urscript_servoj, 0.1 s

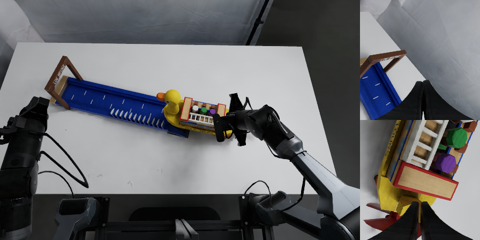R joints 43 77 -52 -8 47 -72, 279 -184 169, 40 11 -91, 89 17 42, 2. L joints -1 40 -50 18 35 -63, 246 349 356, 93 22 -31, 37 -65 67, 0. Camera -6 2 851, 38 -2 -92, -1 -100 2
servoj([0.7536, 1.3405, -0.9066, -0.1384, 0.8261, -1.2514]) # right
rq_move(249) # right
servoj([-0.0160, 0.6899, -0.8677, 0.3084, 0.6097, -1.0976]) # left
rq_move(255) # left

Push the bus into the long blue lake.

servoj([0.6879, 1.3596, -0.9424, 0.0030, 0.8268, -1.1814]) # right
rq_move(254) # right
